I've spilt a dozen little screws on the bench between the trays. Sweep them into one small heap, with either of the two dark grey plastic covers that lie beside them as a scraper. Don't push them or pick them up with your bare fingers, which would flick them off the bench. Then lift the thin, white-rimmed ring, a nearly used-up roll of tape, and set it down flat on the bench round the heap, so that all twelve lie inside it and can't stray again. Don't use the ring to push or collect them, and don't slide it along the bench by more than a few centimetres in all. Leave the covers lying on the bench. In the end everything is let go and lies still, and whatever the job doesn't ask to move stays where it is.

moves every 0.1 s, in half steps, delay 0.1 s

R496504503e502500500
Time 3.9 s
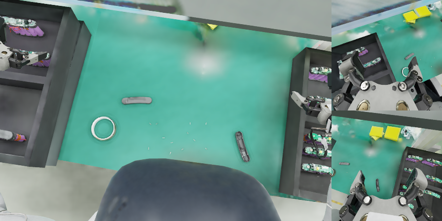C577 R601677303490557581599503510121e601689193 L410669339544556570586498448120e385674226

R483516507496496501500e504496501
R465538511490492502500e510492502
R450556514486490500500e516488502
R437574514482488501500e520484501
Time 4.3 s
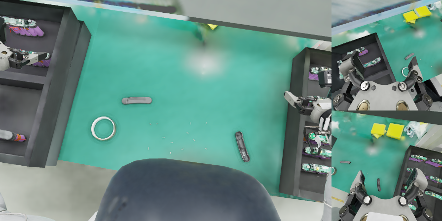C577 R596682305487560579599504513121e602688193 L410669339544556570586498448120e385674226

R430592507478486499500e523480503
R428612495475486498500e524478500
R432626480471488494500e526476500
R440640465469490493500e528472500
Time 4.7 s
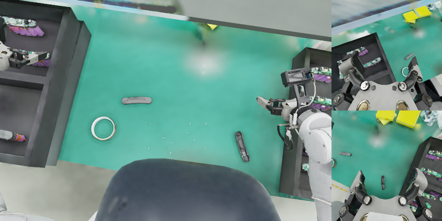C577 R582701305481571567598507520121e607684193 L410669339544556570586498448120e385674226

R450646449468490491500e528472500
R465650430466492489500e526472498
R479644418466494487500e524472498
R495634412470494486500e524472496
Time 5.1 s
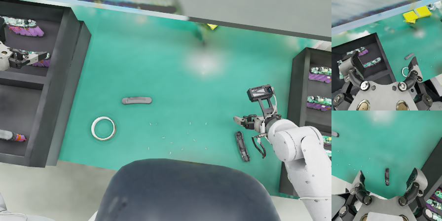C577 R572730294482586549597507524121e612679193 L410669339544556570586498448120e385674226

R504622410474494486500e522474497
R515604411476496486500e518476497
R518582420478498487500e514482498
R519558438484500488500e510486498
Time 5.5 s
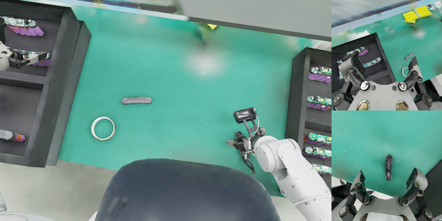C577 R573752277488594532596503526121e615674192 L410669339544556570586498448120e385674226

R513534466493500493500e506490499
R508514487e504494499
R506504497
hold
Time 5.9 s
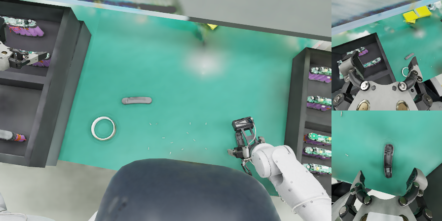C577 R575758271492596527596501527121e616673192 L410669339544556570586498448120e385674226

hold
hold
R504500499
R506500501
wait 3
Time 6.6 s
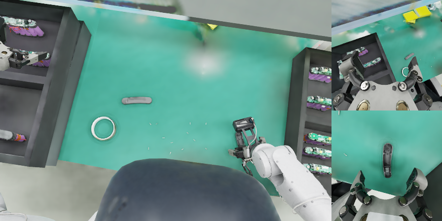C577 R575758271492596527596500526121e617672191 L410669339544556570586498448120e385674226

hold
hold
hold
hold
hold
hold
hold
R498500502
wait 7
L504502501e500500502
L513512504498502500500e503502506
L528524510496506499500e506504511
L545538515494510499500e509504517
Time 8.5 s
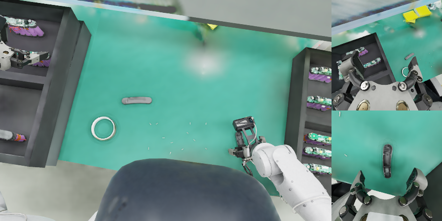C577 R575758271492596527596500526121e617672192 L411670339544557569585498448120e385674227

L559550517494514499500e512506523
L573560517492516499500e514506526
L586568517490518500500e515506532
L597574515488522502500e518504538
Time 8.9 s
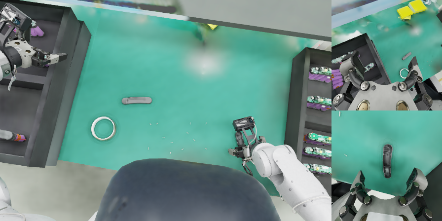C577 R575758271492596527596500526121e617672192 L423680343551560562580494440120e387675231

L605580510488524504500e521504541
L612584503489526506500e522502541
L616590494489530508500e523500543
L617594486489532510500e525498547
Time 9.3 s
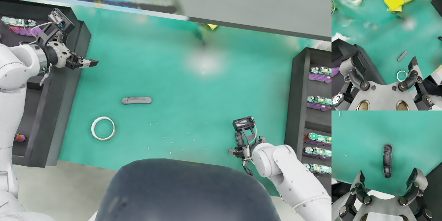C577 R575758271492596527596500526121e617672192 L444696344558565548569492428120e391676239

L614596478488532514500e527496546
L607596471488532516500e528494548
L598596465491532518500e525490547
L583596459493532521500e525488545
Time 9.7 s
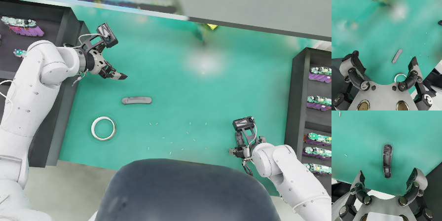C577 R575758271492596527596500526121e617672192 L466715340560574530553492415120e396675248

L570596453493534523500e525486543
L554592453493534523500e525484543
L536590456496530525500e524482541
L518584459498528527500e522482537
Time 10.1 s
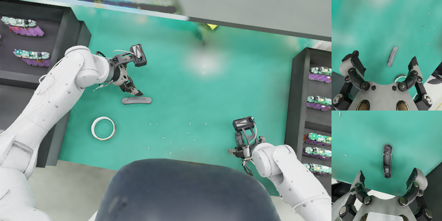C577 R575758271492596527596500526121e617672192 L478734331553584514533495406120e401672256

L504578461498528527500e521482533
L493568469498526525500e521482531
L484560476497522523500e518482528
L477550481499520522500e514482524
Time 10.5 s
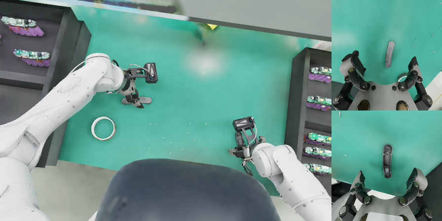C577 R575758271492596527596500526121e617672192 L479749323539592504516497401120e405669262

L474542486501516520500e511484521
L476532490500514516500e508486515
L481524493500510512500e508490511
L490514498501506506500e505494507
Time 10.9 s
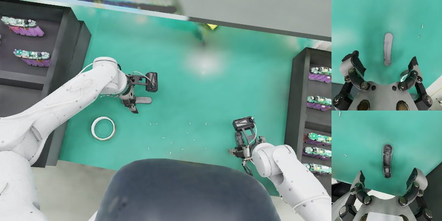C577 R575758271492596527596500526121e617672192 L475757320528596501506499400120e407666266

L496506499e501498504
hold
hold
hold
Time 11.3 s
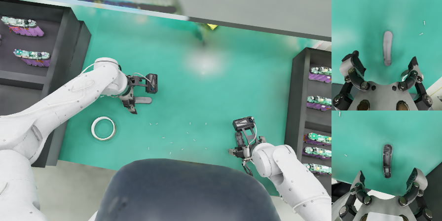C577 R575758271492596527596500526121e617672192 L474758320527596500504499400120e407665267

hold
R502470502 L498510498500500502460
R503440504 L497518496500500502460
R505438509 L501518494498500500471
R512438514508502501500 L501522492498500500460
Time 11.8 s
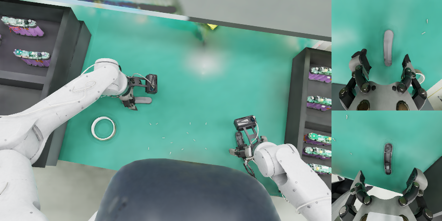C577 R575752271492596526596501526121e618670192 L473760320526597501504500400086e408666267

R517434518512504502500 L501526496500500500468
R519444517510502500500 L501524494500500500479
R521446517510502500500 L499518494498500500487
R522438523514504502500 L499516496498500500491e507494509
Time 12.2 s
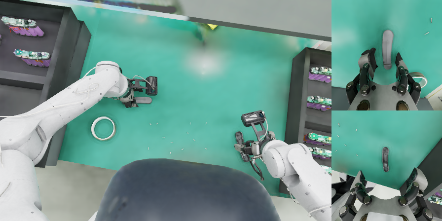C577 R577741274491594532597501524121e622664190 L473763320526597501504500400049e409667267

R524446523514504500500 L502514498500500500494e505492509
R523448521512502500500 L500506500500500500491
R524442525514504502500 L502504500500500500491
R524448523514504502500 L502502500500500500494
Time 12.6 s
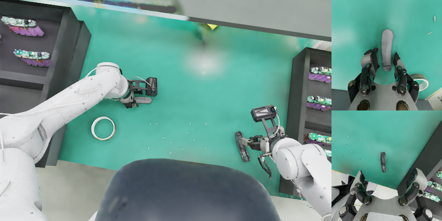C577 R581730279490590542598501522121e625656188 L473766320526597501505499400037e410666267

R525448520514504502500 L504502497500500500477
R526442524514504502500 L502502498500500500478
R526450522512502500500 L502502498498500500486
R524448523514502500500 L502500498498500500475
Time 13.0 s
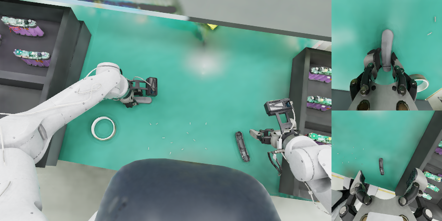C577 R585719284489585551598501519121e627646186 L473766320526597501505499400025e410666268

R524442525516504502500 L502500498500500500475
R523450521514502500500 L502500500500500500475
R525450520512502498500 Le499490508
R526442522514504500500 Le499488508
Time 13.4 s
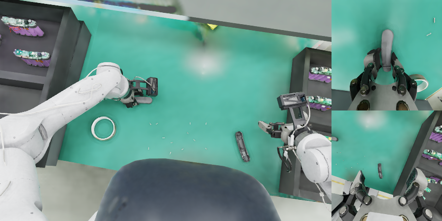C577 R589709289489579560599502516121e629634186 L474766320526597500505499400025e410666268

R522446523514502500500
R523448521512502500500 L500492500500494500490
R524440527514504502500 L502484500500488500490
R526446524514504500500 L504484501500490498490
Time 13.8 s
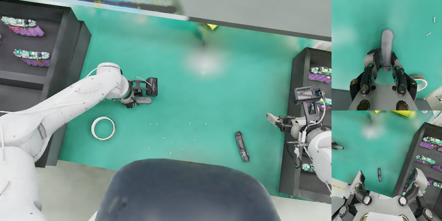C577 R592698294489573567599502514121e628623185 L473765319525597501507499400025e410665268

R524448523514504500500 L528476496500482498490
R524448523514504502500 L543470491502476498490
R522448523514504502500 L553466488499480496490
R514470512508502501500 L529480493500488498490
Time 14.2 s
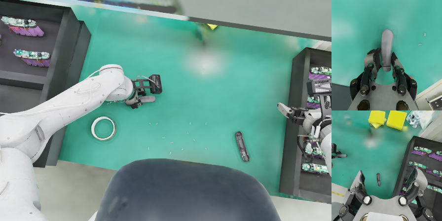C577 R597688299489566575599503512121e627618183 L478761318525597505520499402025e409665268

R512474510506502499500 L526484496
R512474510506502501500 L525484494
R512472512508502501500 L530482495
R510478511 L526484498
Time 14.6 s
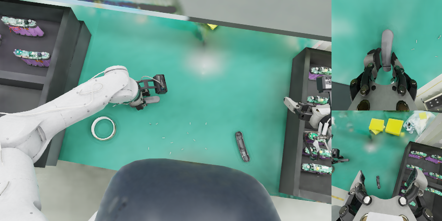C577 R599683301490562578599503510121e627616182 L482758317524597505523499403025e409665268

R507484507504500499500 L520486501
R505484507 L516488502
R505486505504502501500 L516488502
R505486505 L516488500
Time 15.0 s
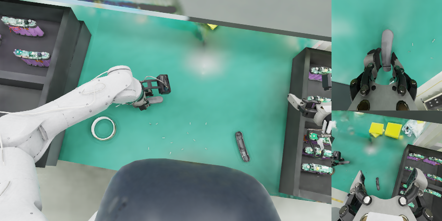C577 R600680303490559580599503510121e626616182 L485757316525597505523499403025e410665268

R505488505 L516488500
R505488505502500500500 L514488502
R503490504 L512490502
R500494502 L509492503
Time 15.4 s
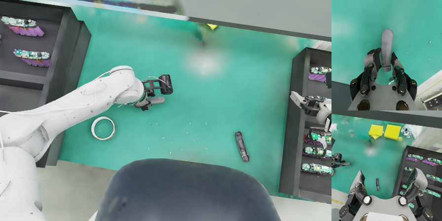C577 R601678304491558581600503509121e626615182 L487755316525597505523499403025e411665269

L507494503
L505494503
L505496503
hold
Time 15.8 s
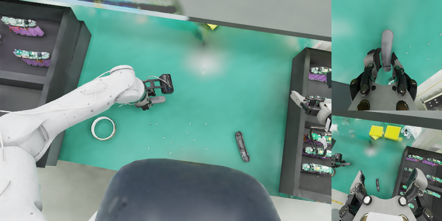C577 R601678304490558581600503509121e626615182 L488755316525597505524499403025e411665269

hold
hold
hold
hold
hold
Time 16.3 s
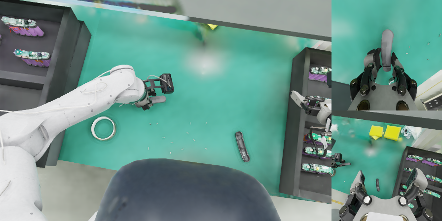C577 R601678304491558581600503509121e626615182 L488754316525597506524499403025e412665269

hold
L525504494500504500490
L553508488500508500490
L568510483500510500490
L566512484500508500490
L566512484500508500490
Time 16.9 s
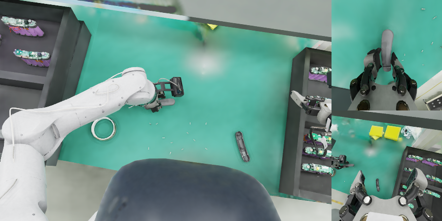C577 R601678304491558581600503509121e626615182 L498756314526596504519499402025e419667271

L566512482500510500490
L566512484500510502490
L566512484500510502490
L568512483500510500490
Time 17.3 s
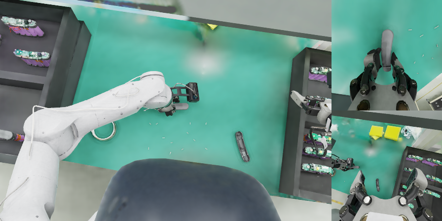C577 R601678304491558581600503509121e626615182 L512758310526597502513499401025e430669272

L566512484500510500490
L566512484500508500490
L568512483502508500490
L558518485502508502490
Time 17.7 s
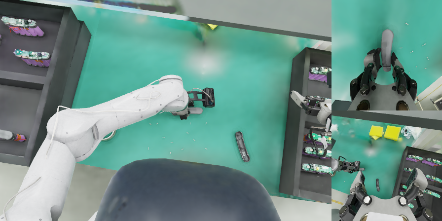C577 R601678304491558581600503509121e626615182 L526761307527596501507499400025e443670271

L550522486500508502490
L527522494
L508518499
L495514497
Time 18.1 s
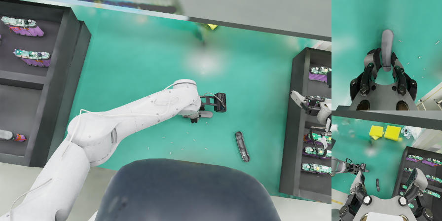C577 R601678304491558581600503509121e626615182 L534764305526596500503499400025e454671269

L496510488
L498506474500504500490
L496506462
L496506448500506500490
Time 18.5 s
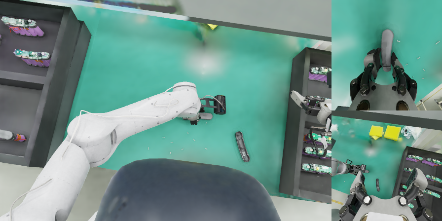C577 R601678304491558581600503509121e626615182 L534765302526596500502499400025e452672269

L497504440498508500490
L495504438498506500490
L495502438500506500490
L492504436500508500490
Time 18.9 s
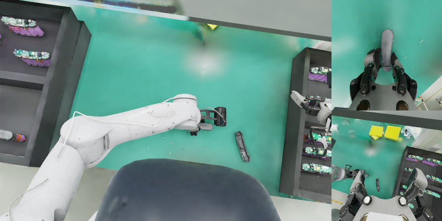C577 R601678304491558581600503509121e626615182 L534766291527596499499499400025e447674268

L494504436498508500490
L493504444
L494504448500504502490
L494504460
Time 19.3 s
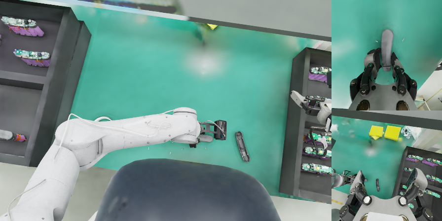C577 R601677304491558581600503509121e626615182 L533766280526596498495499400025e443676266

L495502470500504500490
L494502485
L494502489
L495496497
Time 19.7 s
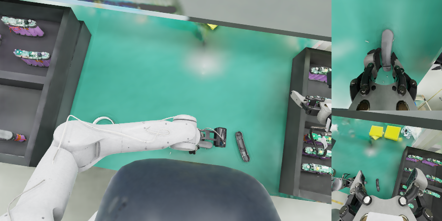C577 R601677304491558581600503509121e626615182 L533766275526596498493499400025e442677265

L496492503
L504482499500494500490
L511474494500488500490
L524470482500474498490
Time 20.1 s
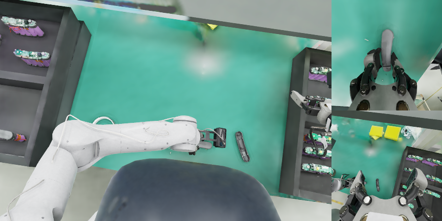C577 R601677304490558581600503509121e626615182 L533764274525597499496500400025e441677265

L529472475500464498490
L533472467498462498490
L532472471498462498490
L532472471500462498490
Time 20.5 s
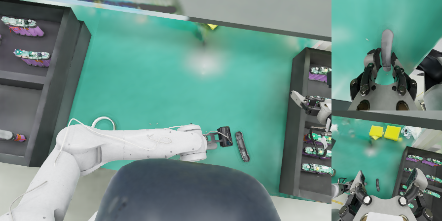C577 R601677304490558581600503509121e626615182 L537759271524597505522500402025e443680262

L532474471500460498490
L532474469497462496490
L532472471497462496490
L520482483500478498490
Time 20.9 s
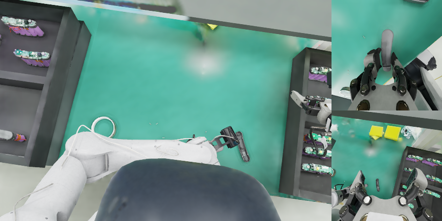C577 R601677304490558581600503509121e626615182 L543754266522597512549500413025e448683258

L511492492
hold
hold
L498506525500510500490
L493512546500522500490
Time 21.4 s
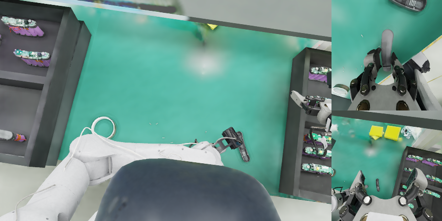C577 R601677304490558581600503509121e626615182 L545753264523597513552499414025e450683258

L488516567500524500490
L488516569500526500490
L490514568500526500490
L491514570502526500490
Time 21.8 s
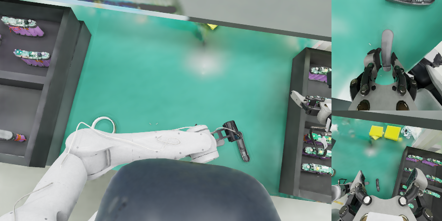C577 R601677304490558581600503509121e626615182 L543757274525597507533499406025e449680261

L489514571502526500490
L488516569500526500490
L488516567500526500490
L490516566502526500490
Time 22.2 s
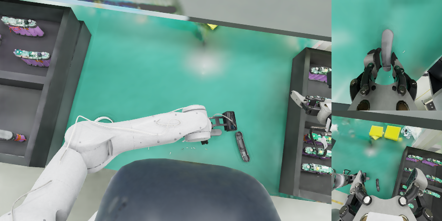C577 R601677304490558581600503509121e626615182 L541760286527596502512498401025e450676265

L490520556502524502490
L491522548502520502490
L494520527500510502490
L494516513
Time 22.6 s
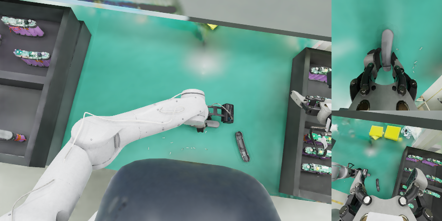C577 R601677304490558581600503509121e626615182 L540764296527596498497499400025e455672267

L499512496
L498508490
L498506474500504500490
L496504462500506500490
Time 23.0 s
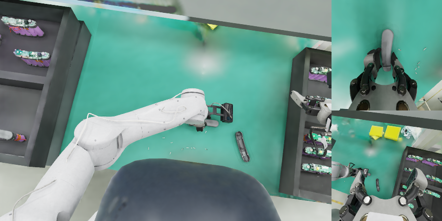C577 R601677304490558581600503509121e626615182 L540765295526596498496499400025e456672267

L492504449500508502490
L491504441500508502490
L492504434500508500490
L492504434500508500490
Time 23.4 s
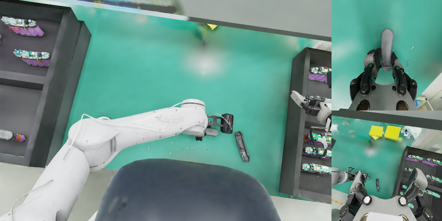C577 R601677304490558581600503509121e626615182 L539766286526597497492499400025e452675266

L491504443500508500490
L490502449500508500490
L490502463
L494504473
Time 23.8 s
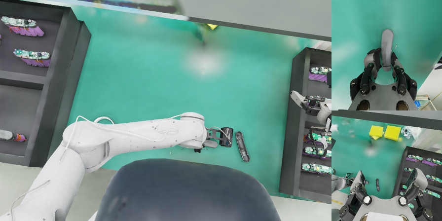C577 R601677304490558581600503509121e626615182 L538766275526596496488500401025e447677265

L495504483
L494504489498502500490
L495498497
L496492501
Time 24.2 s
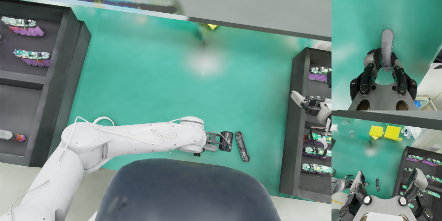C577 R601677304490558581600503509121e626615182 L538766272526596496487499401025e446678264

L501482496500494502490
L511472490500486500490
L519470481500474498490
L520474475500464498490
